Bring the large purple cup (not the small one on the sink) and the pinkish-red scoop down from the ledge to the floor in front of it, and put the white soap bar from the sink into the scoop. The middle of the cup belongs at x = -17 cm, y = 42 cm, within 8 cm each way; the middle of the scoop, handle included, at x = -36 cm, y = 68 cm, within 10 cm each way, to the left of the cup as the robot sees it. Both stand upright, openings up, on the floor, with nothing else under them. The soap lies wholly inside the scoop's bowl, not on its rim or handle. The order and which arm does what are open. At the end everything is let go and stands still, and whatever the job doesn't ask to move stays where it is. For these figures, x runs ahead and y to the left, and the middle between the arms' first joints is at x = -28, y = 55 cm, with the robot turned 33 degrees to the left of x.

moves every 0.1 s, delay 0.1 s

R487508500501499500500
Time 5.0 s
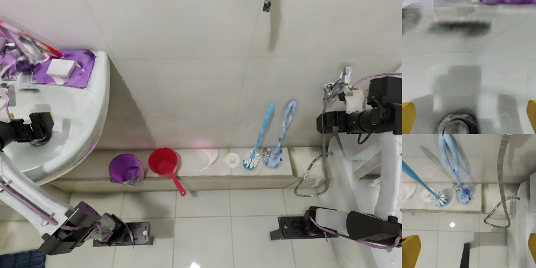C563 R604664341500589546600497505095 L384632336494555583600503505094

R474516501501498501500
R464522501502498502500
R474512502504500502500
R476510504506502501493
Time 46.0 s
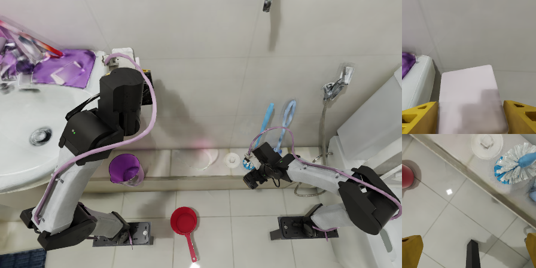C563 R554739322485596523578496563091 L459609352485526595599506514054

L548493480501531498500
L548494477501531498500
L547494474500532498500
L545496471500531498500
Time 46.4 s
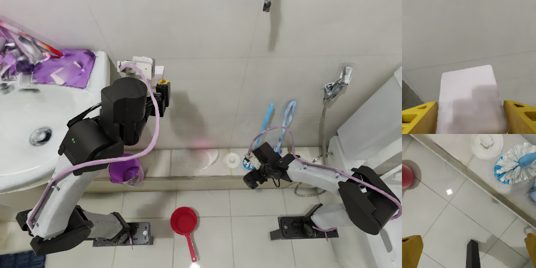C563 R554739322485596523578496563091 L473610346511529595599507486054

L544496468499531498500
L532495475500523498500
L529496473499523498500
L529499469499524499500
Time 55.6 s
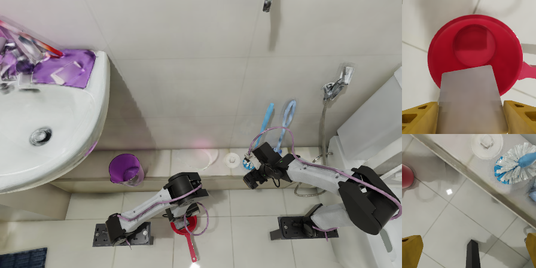C563 R554739322485596523578496563091 L477806289504600508542505409054

L499500498
hold
hold
hold
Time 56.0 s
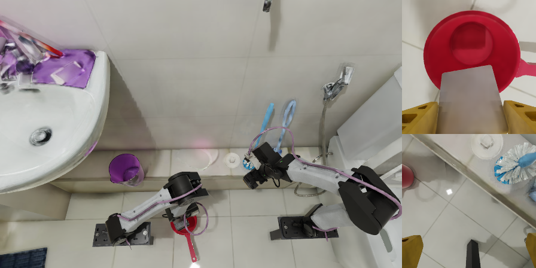C563 R554739322485596523578496563091 L477806288504600506542503409054

hold
L504511501500501501500
L508522502
L508535502
L508541501501502500500
L505530501
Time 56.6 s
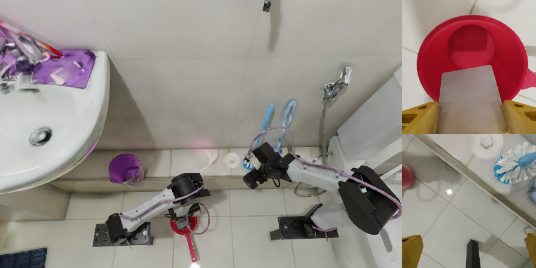C563 R554739322485596523578496563091 L478814289503600505542503409054

L504531500
L507530502
L508529503502501498500
L507525502502501498500
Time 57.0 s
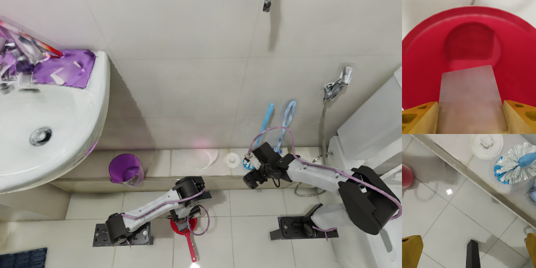C563 R554739322485596523578496563091 L478825289502600504542503409054

L505520501
L506519501
L506514501
L505511501
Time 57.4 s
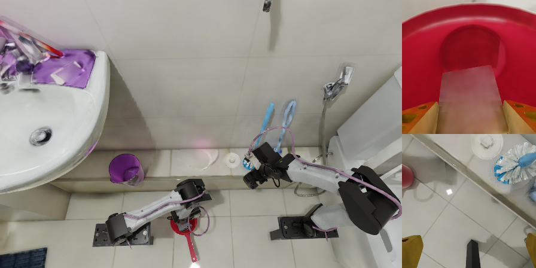C563 R554739322486596523578496563091 L478832289502600505542503409054

L506509501
L506510501
L505510501
L505510501
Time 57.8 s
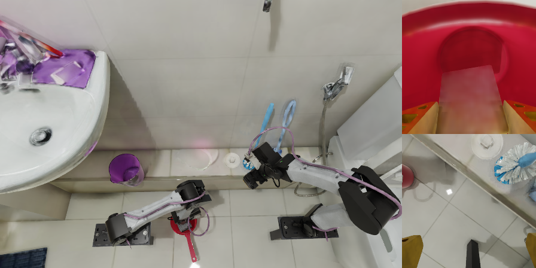C563 R554739322486596523578496563091 L478835289503600505542503409054

L504509501
L504507501
L503504500
L503502500
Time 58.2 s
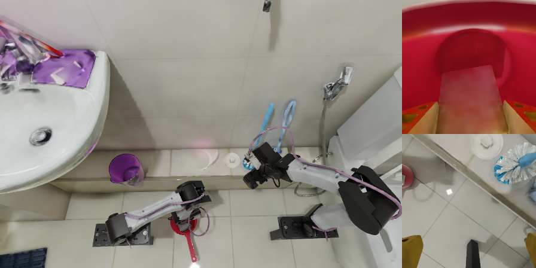C563 R554739322486596523578496563091 L478838289503600505542503409054

L504501500501501499514
L504501501501501499506
L504501500
L504501500
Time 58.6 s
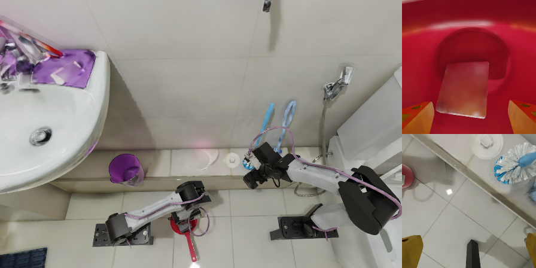C563 R554739322486596523578496563091 L478838289503600505542503409062

L503500500
hold
hold
hold
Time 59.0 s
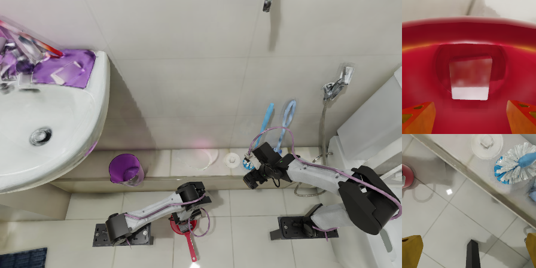C563 R554739322486596523578496563091 L479838289504600505541503409060

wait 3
L500483501
L500466500
L501447501
L512437506
L518435512504497496500
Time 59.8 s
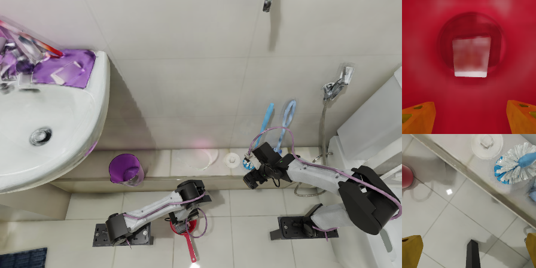C563 R554739322486596523578496563091 L474831286500600504541503409060

L515435514505494498500
L507443517508488501500
L501450519511482504500
L498461522513478505500
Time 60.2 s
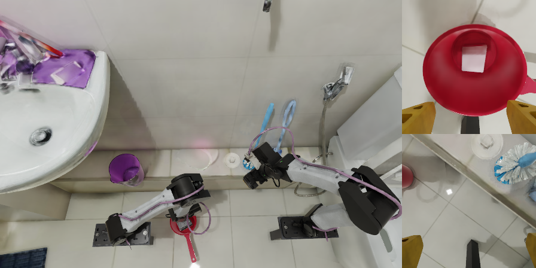C563 R554739322486596523578496563091 L479811290504600508546505411060

L495467522514476506500
L494470523514475506495
L493470524515475507495
L493469525515475507495
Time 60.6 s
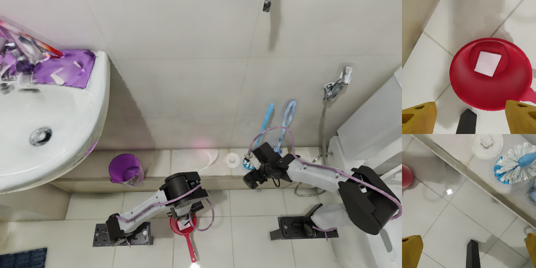C563 R554739322486596523578496563091 L480801296498598520563517424058

L493468525516474506500
L492467525516474506500
L494467526517474506500
L493466526517474507500
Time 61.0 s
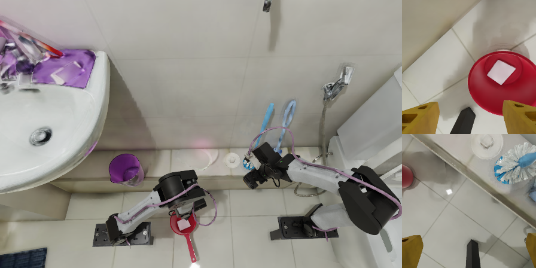C563 R554739322486596523578496563091 L478793303487594530578529445054

L492466526517474507500
L488465526516474507495
L485464526516474508500
L482463527516474508500
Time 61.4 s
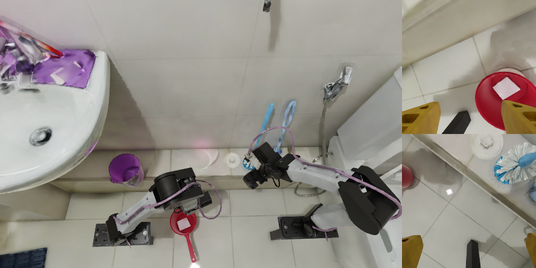C563 R554739322486596523578496563091 L477785311474588539588539473051

L481463528517474508500
L478462528517474508500
L477461528517475508500
L476460529517475508500
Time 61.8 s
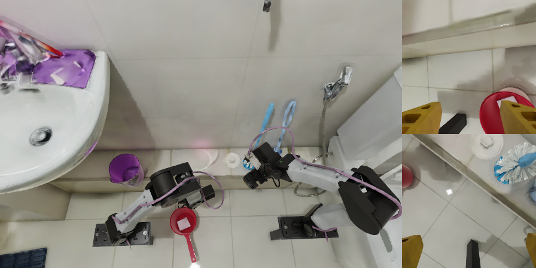C563 R554739322486596523578496563091 L474778318459581542590544501049

L475460530517475508500
L473460530517476509500
L470459530516476509500
L467459530516476509500
